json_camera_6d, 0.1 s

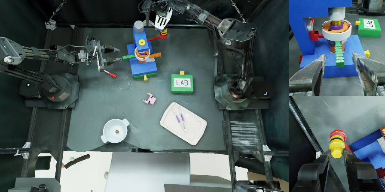R 100 -360 968, -1 19 98, -39 90 -17, 20. L -130 -203 922, 96 -13 26, 20 94 -26, 40. Camera 983, 1 -27 -96
{"right": {"position": [0.100, -0.360, 0.968], "rotation": [0.921, 0.383, -0.067, -0.389, 0.905, -0.174], "gripper": 0.020}, "left": {"position": [-0.130, -0.203, 0.922], "rotation": [0.213, -0.303, -0.929, 0.203, 0.944, -0.261], "gripper": 0.040}}

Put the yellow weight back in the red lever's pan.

{"right": {"position": [0.094, -0.359, 0.967], "rotation": [0.914, 0.397, -0.082, -0.405, 0.903, -0.144], "gripper": 0.000}, "left": {"position": [-0.130, -0.203, 0.923], "rotation": [0.213, -0.302, -0.929, 0.203, 0.944, -0.261], "gripper": 0.040}}
